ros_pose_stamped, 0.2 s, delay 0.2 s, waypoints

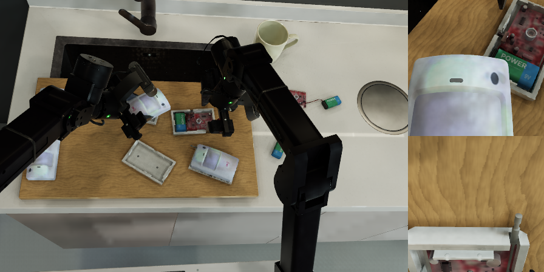R 406 -137 47, -2 26 -97, -100 -9 0, 74. L 399 22 103, 35 -61 -71, -86 -50 1, 59. Camera -5 -6 862, 40 -14 -91, -5 -99 12
right_pose: {position: {x: 0.4065, y: -0.1367, z: 0.0474}, orientation: {x: -0.732, y: 0.668, z: 0.094, w: 0.088}}
right_gripper: {position: 0.0743}
left_pose: {position: {x: 0.3991, y: 0.0218, z: 0.1026}, orientation: {x: 0.804, y: -0.459, z: 0.326, w: 0.193}}
left_gripper: {position: 0.0593}

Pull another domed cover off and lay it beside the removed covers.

right_pose: {position: {x: 0.4031, y: -0.1286, z: 0.0673}, orientation: {x: -0.733, y: 0.668, z: 0.092, w: 0.084}}
right_gripper: {position: 0.0745}
left_pose: {position: {x: 0.4089, y: 0.0478, z: 0.0955}, orientation: {x: 0.857, y: -0.348, z: 0.351, w: 0.145}}
left_gripper: {position: 0.0437}
